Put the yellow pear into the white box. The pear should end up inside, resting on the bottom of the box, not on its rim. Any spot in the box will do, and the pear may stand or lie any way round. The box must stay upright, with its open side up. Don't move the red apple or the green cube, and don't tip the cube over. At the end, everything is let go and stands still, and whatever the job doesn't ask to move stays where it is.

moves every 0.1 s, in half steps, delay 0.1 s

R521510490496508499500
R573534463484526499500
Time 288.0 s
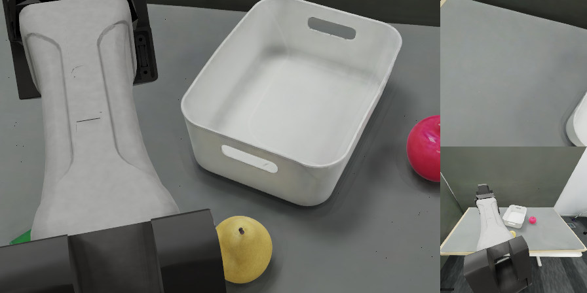C548 R468617382482570569597503522074

R634568418465552498500
R675606361445574497500
R622606368445558499500
R599614341436558505500
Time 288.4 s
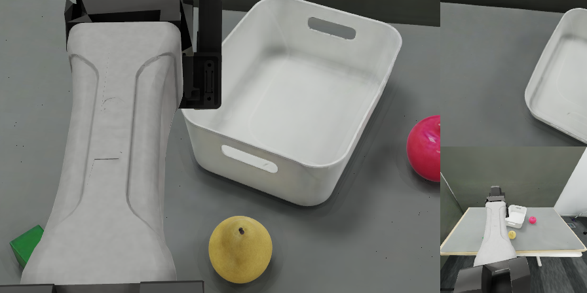C548 R485619378497572569600504501074

R572602340439556510500
R563590347445552511500
R529566385457534509500
R500546429471516507500
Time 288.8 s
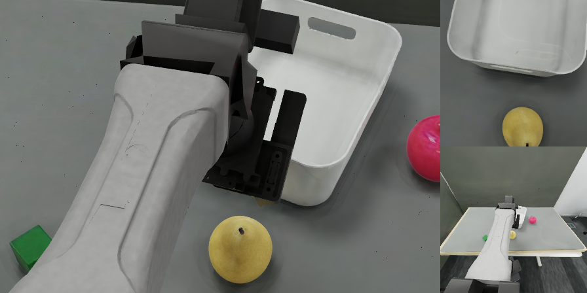C548 R502630359514586550595502469074

R490536453479506506500
R491534459481506505500
R491532461481506505500
R492534463481504505500
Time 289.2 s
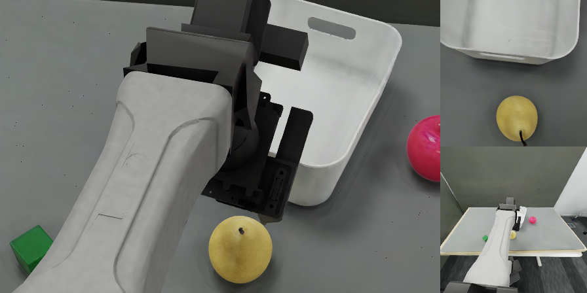C548 R502632355515588546594502465074

R492528467483504505500
R494518479488502502500
R498508490
hold
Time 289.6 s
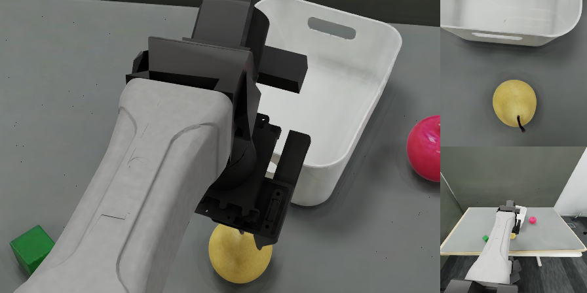C548 R501635350514591538593501463074

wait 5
R499500504
R499500504
hold
hold
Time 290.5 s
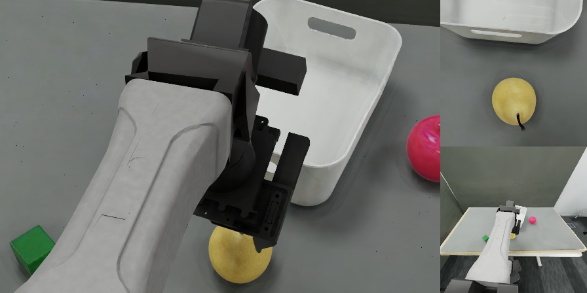C548 R501636350514592537593501463074

hold
hold
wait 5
R506520513
R510542523
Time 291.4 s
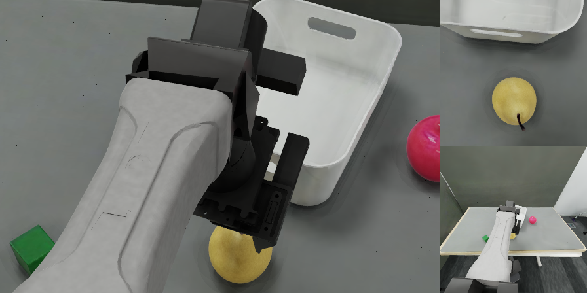C548 R501636350514592537593501463074

R514566534
R517576542
R518556544510500498500
R521548549514500498500
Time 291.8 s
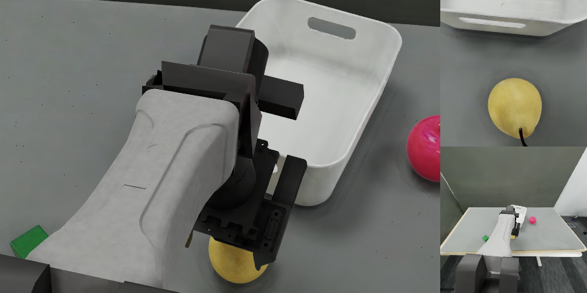C548 R502647351513594532593500463074

R521542551516500497500
R521544549514500498500
R519534539510500498500
R516526536510498498500
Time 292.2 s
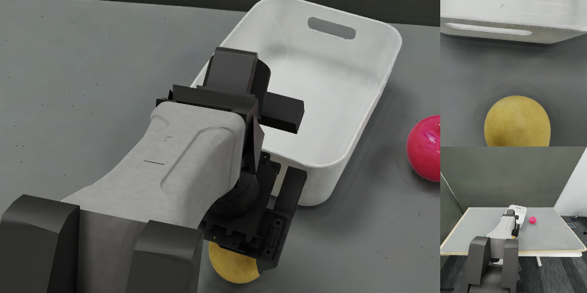C548 R503656356513593533593500463074

R516520534512498498500
R515520526510498498500
R514518520508498499500
R514516520506498499500
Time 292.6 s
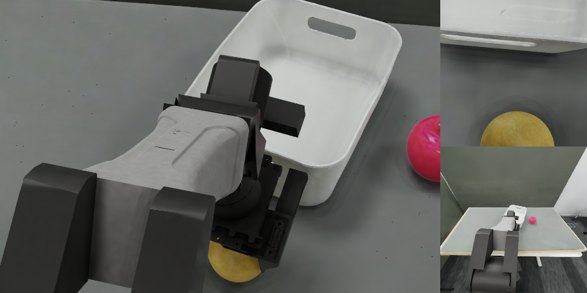C548 R504660359514593535593500463074

R513512518506498499500
R513514516
R513514514
R512514512
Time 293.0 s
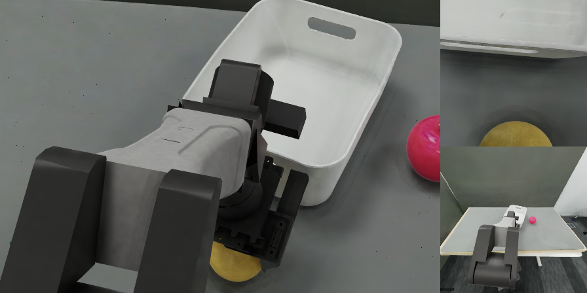C548 R504662361514592536593500462074

R512508510
R510504509
R509500507
R509500505
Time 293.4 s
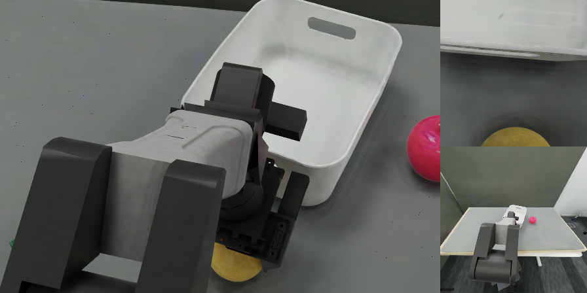C548 R505663362514592536593500462074

R509502503
R509502503
R507500503
R503500504
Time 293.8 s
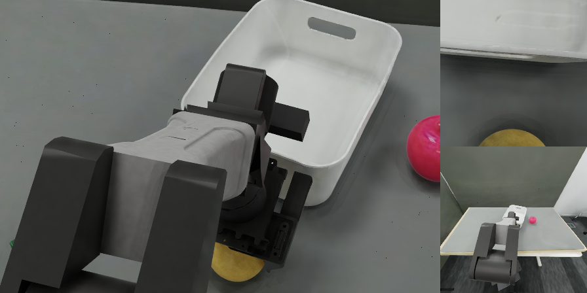C548 R506664362515592537593500462074

hold
hold
hold
hold
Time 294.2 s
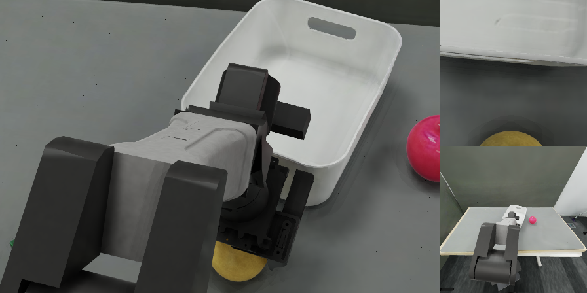C548 R506663362515591537593500463074

hold
hold
hold
R500500498500500502460
R500500498500502500460
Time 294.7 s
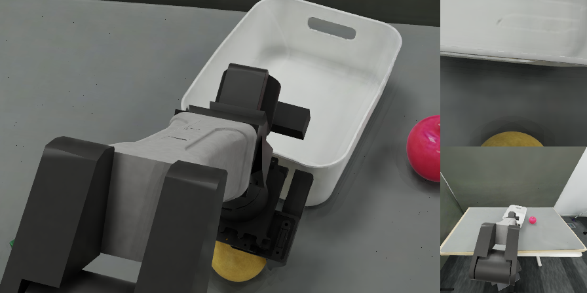C548 R506663362514591538593500463070

R500500498500500500460
R500500500500500500460
R500500500500500500460
R500500500500500500460
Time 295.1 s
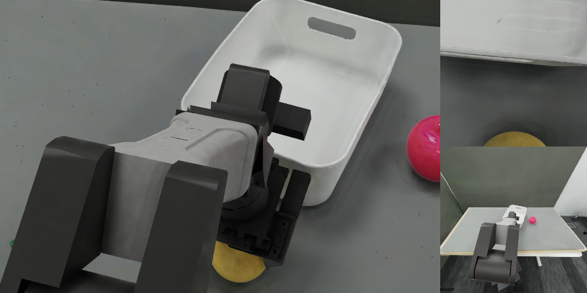C548 R506663362514592538593501463063

R500486500
R500472500
R503434506
R504394510500502500490
R511362531
R516350544504504497490
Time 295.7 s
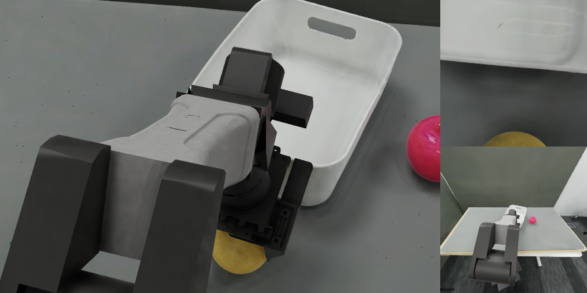C548 R506660362513592536593501463063

R519370554500506500490
R522398559492508501490
R524444557484508503490
R523466555485510505490
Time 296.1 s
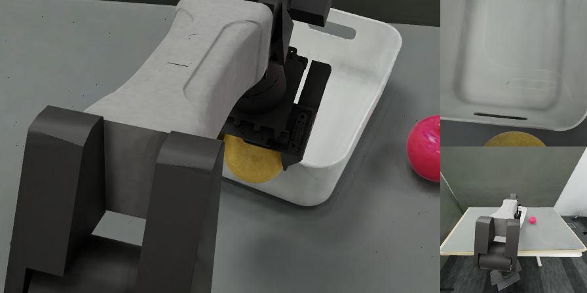C548 R511636378516589543593502463063

R524476549486510502490
R525480555490512502490
R529484562494512501490
R529490564496512501490
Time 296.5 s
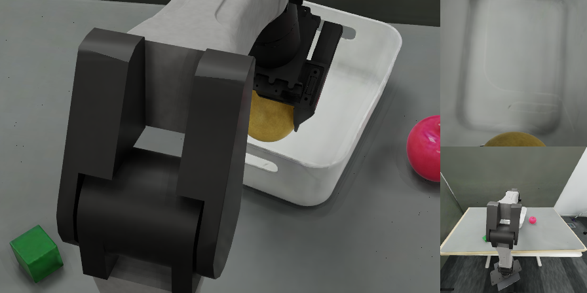C548 R514635388514591539593501462063

R529502564496512499490
R529510564496512499490
R529514564496512499490
R528526560498512498490
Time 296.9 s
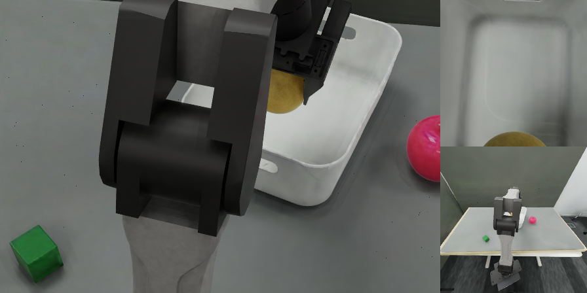C548 R518637402514591538592502460063

R530534556498512498490
R529538552498512498490
R529546554501512496490
R526548548505510495490
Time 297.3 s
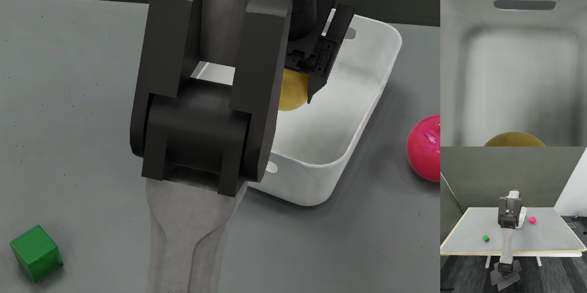C548 R520645410514593535591502459063

R526542544507510493490
R523528541509510492490
R521528531507510493490
R518526523505508495490
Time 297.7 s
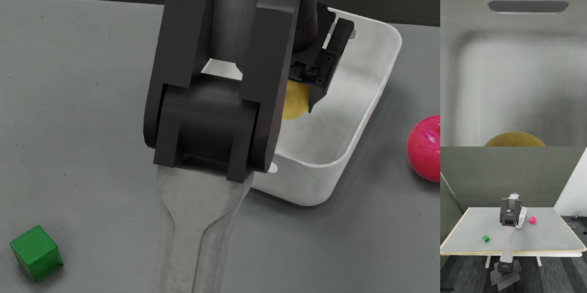C548 R522653415514593534591502458063

R517528519505508495490
R514532512501508496490
R514532508499508496490
R513528506499508496490
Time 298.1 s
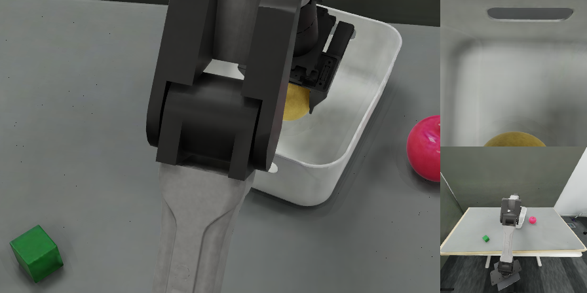C548 R523657417514592536591503458063

R513526506499508496490
R513524504501508496490
R513526506501508496490
R512520502499508496490
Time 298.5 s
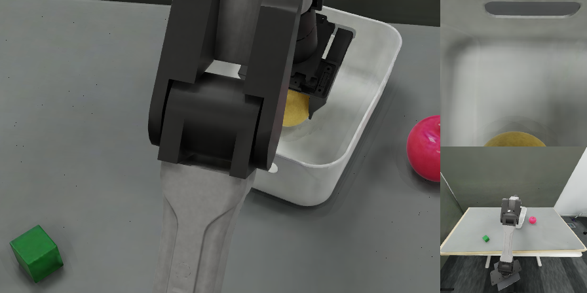C548 R523660418514592536591503458063

R513512504499508496490
R513508506501508496490
R513506504501508496490
R513508504499508496490
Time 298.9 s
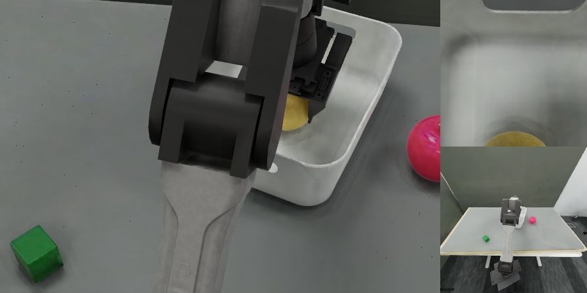C548 R523661418515592536591503458063

R512508502499508496490
R511506502499508496490
R509502503
R505498503
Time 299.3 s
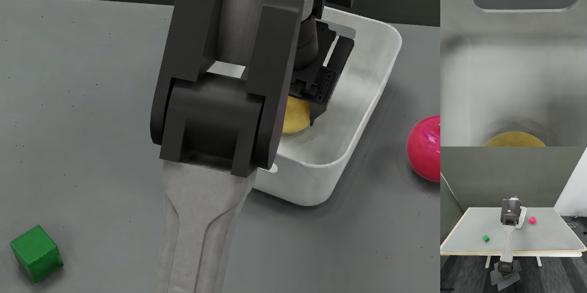C548 R524663418516592535589501455063

R505498503
hold
hold
hold
